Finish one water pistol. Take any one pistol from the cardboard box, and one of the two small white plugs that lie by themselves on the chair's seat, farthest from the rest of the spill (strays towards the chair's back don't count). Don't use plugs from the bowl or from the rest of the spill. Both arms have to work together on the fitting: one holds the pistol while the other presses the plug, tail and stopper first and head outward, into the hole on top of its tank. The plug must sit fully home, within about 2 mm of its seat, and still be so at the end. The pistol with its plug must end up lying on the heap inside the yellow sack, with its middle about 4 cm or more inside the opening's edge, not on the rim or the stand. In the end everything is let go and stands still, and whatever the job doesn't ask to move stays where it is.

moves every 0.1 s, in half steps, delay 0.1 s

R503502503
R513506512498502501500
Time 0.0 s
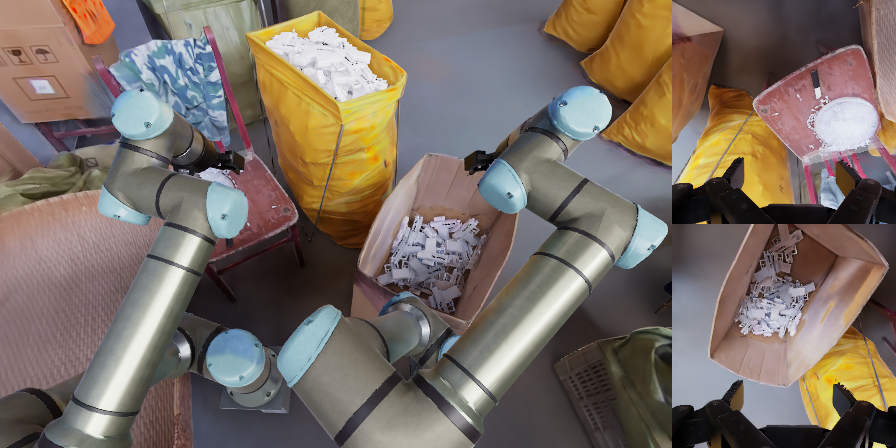C556 R585652388501588547400499503087 L430652391502588548400500503088

R528516527493502502500
R544526544491504504500
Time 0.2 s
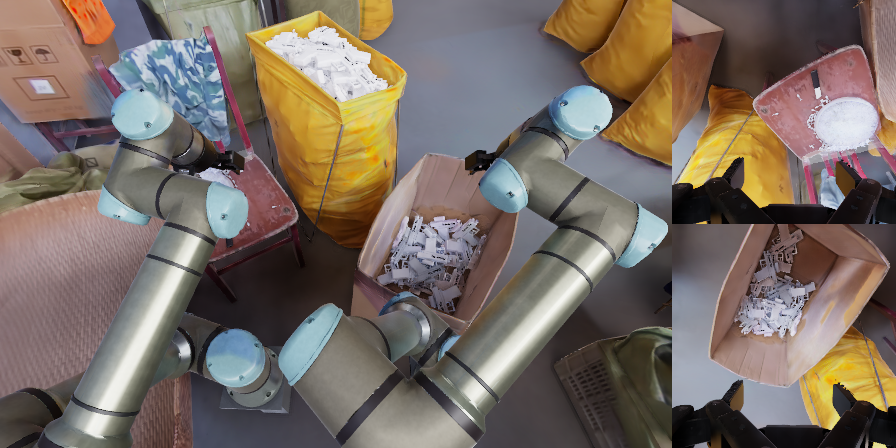C556 R587652389501589546400499504087 L430652391502588548400500503088

R556540559489504503500
R564554574487506503500
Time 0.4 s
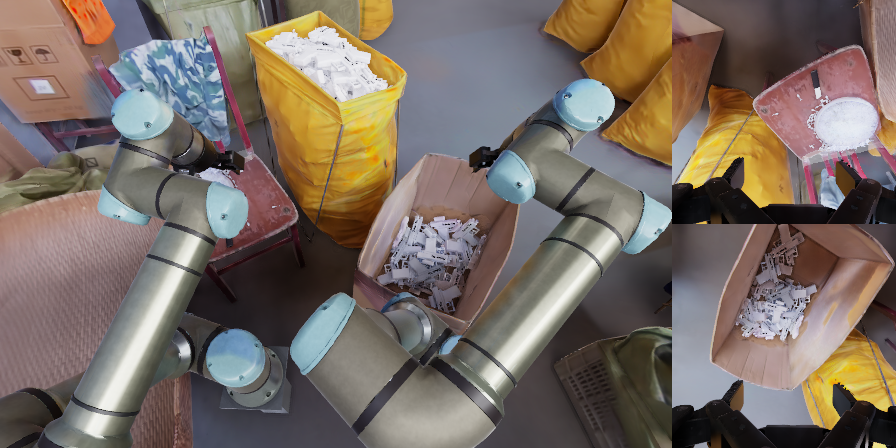C556 R591655393500590543400498505087 L430652391502588548400500503088

R571570589483506501500
R576588600481506501500
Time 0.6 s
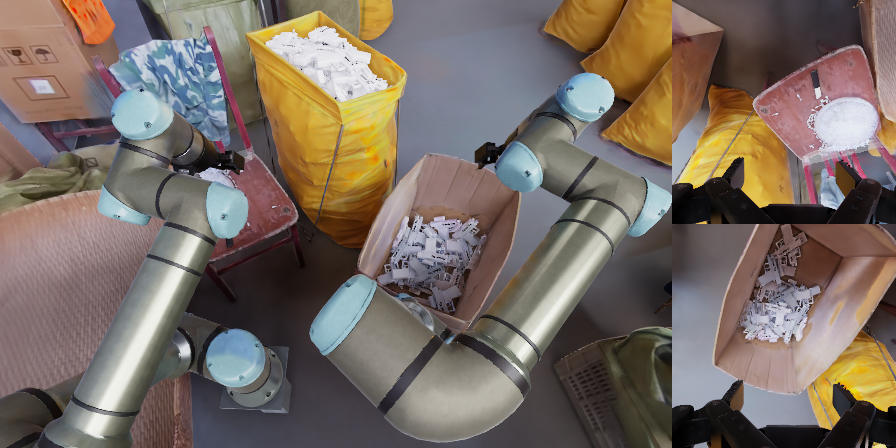C556 R597660400500592539400497507087 L430652391502588548400500503088

R575610611479508502500
R570634620479508500500
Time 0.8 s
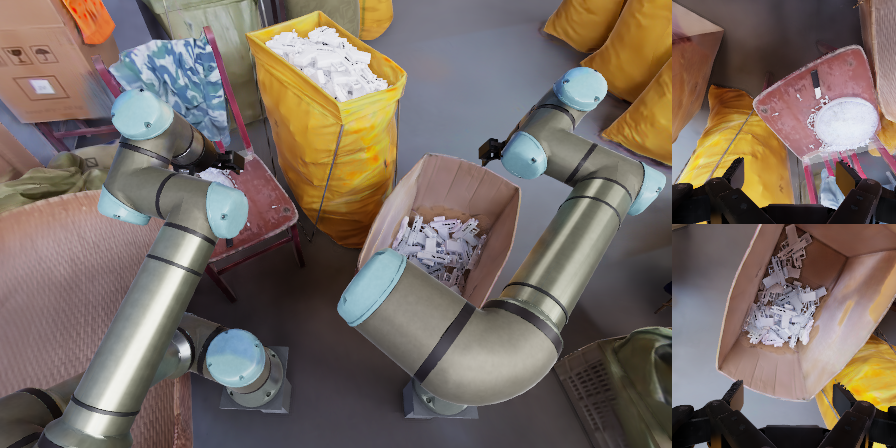C556 R603668409501594533400497509087 L430652391502588548400500503088

R562656626477508500500
R553678627476508497500
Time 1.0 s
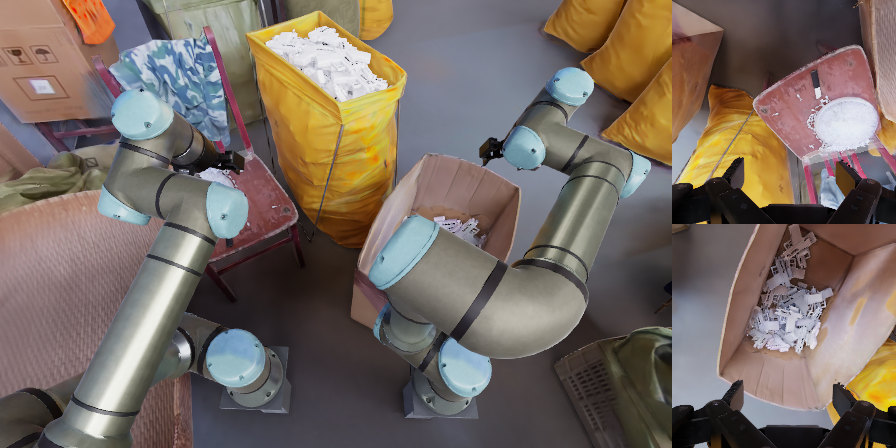C556 R610681420501596527401498512087 L430652391502588548400500503088

R542698624474508495500
R525718617477508493500
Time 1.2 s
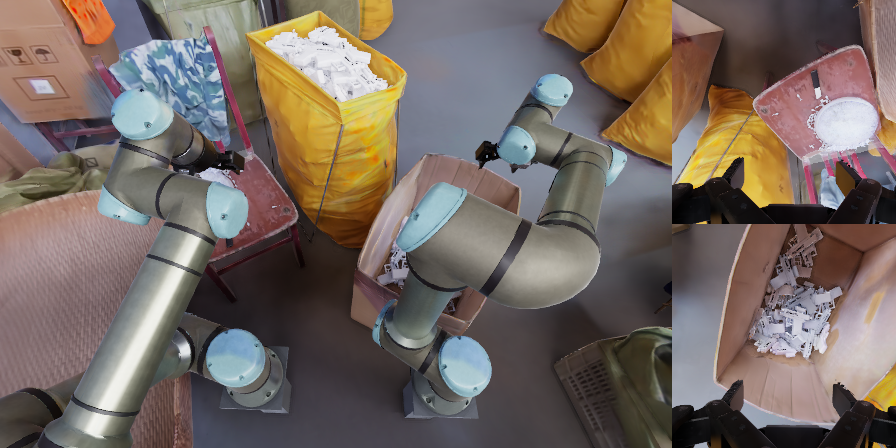C556 R614697431502598519401500514087 L430652391502588548400500503088

R511736607477508492500
R495748592477508492500
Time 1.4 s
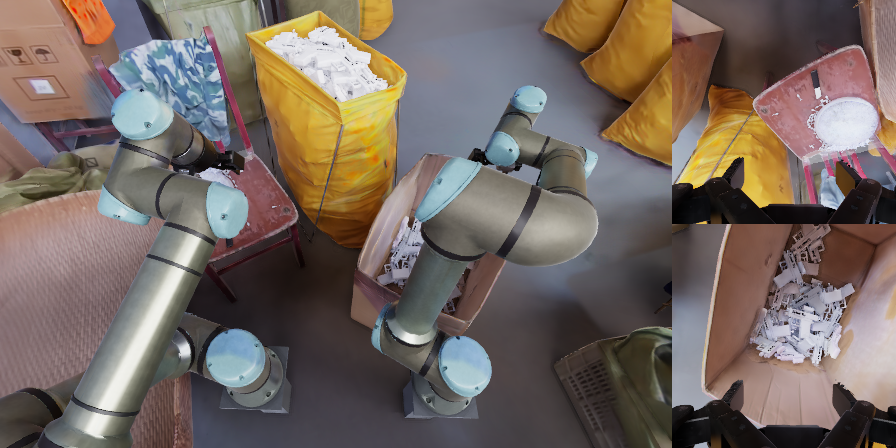C556 R617717442505599512401503516087 L430652391502588548400500503088

R483754576478508490500
R471754558480506488500
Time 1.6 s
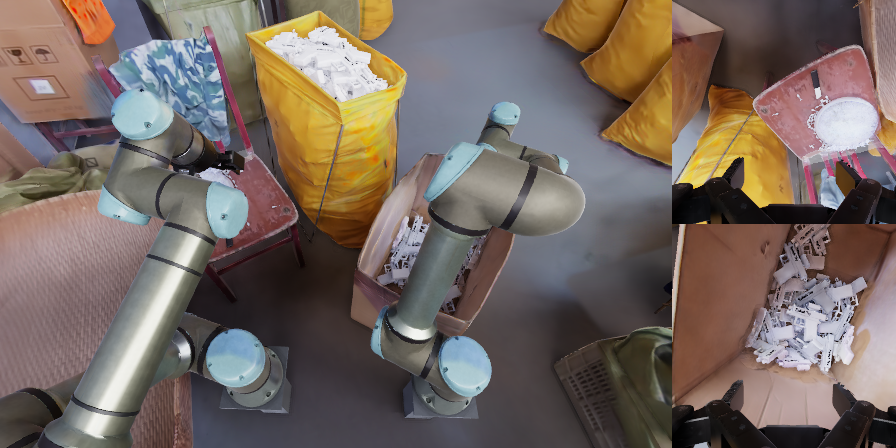C556 R616739450508600505402507519087 L430652391502588548400500503088

R462752539481506486500
R455742520483504487500
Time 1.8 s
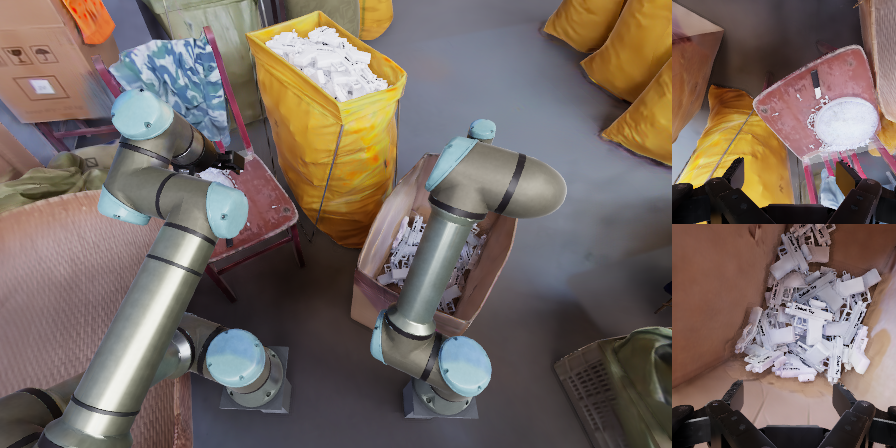C556 R613762455512599499403512520087 L430652391502588548400500503088

R451728503485504487500
R451708490487502488500
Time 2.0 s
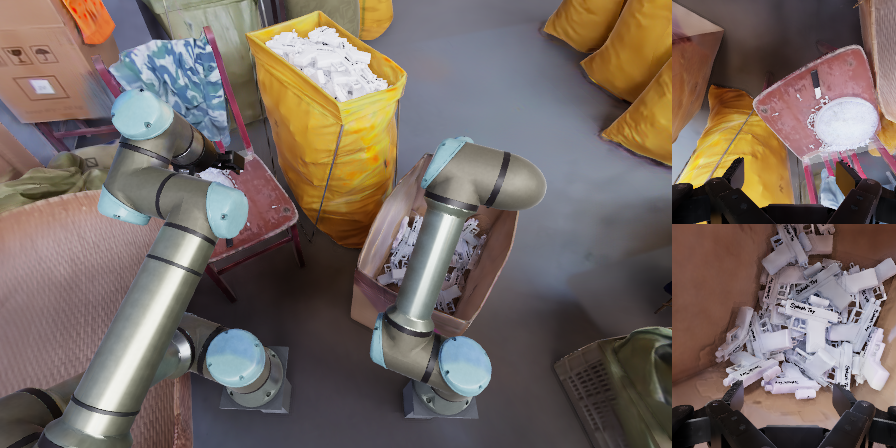C556 R609783456516598493404517521087 L430652391502588548400500503088

R454686481489502488500
R459658476491502489500
